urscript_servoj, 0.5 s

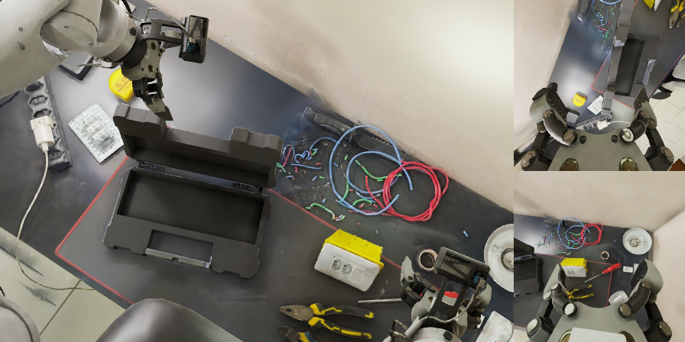R joints -70 -49 83 -136 -56 25 79, 452 -235 257, 80 13 -58, 17 -99 0, 121. L joints 151 25 -163 -86 -13 -41 -66, 479 308 291, 21 -40 -89, -87 -50 2, 121. Camera 201 -38 1208, 23 15 -96, 54 -84 0
servoj([-1.2157, -0.8579, 1.4478, -2.3696, -0.9797, 0.4408, 1.3783]) # right
rq_move(0) # right
servoj([2.6289, 0.4361, -2.8526, -1.4949, -0.2235, -0.7218, -1.1599]) # left
rq_move(0) # left

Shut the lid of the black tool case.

servoj([2.7924, 0.6950, -2.9124, -1.3796, -0.2985, -0.7499, -1.1099]) # left
